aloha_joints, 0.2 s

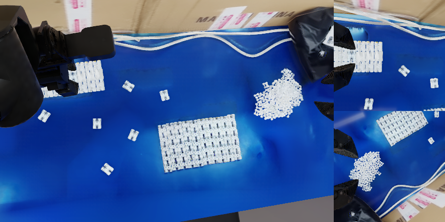R joints 28 -57 3 -134 -4 56 42, 266 -285 141, 18 29 -94, 86 -51 0, 44. L joints -40 48 -76 -92 3 35 -44, 372 195 26, 1 -26 -97, -100 -4 0, 28. Camera 184 179 851, 11 -20 -97, -14 -97 19
[-0.702, 0.833, -1.334, -1.605, 0.058, 0.607, -0.760, 0.29, 0.492, -0.987, 0.050, -2.343, -0.071, 0.978, 0.726, 0.46]

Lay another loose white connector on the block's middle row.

[-0.711, 0.861, -1.325, -1.676, 0.064, 0.653, -0.774, 0.31, 0.492, -0.987, 0.050, -2.343, -0.071, 0.978, 0.726, 0.48]
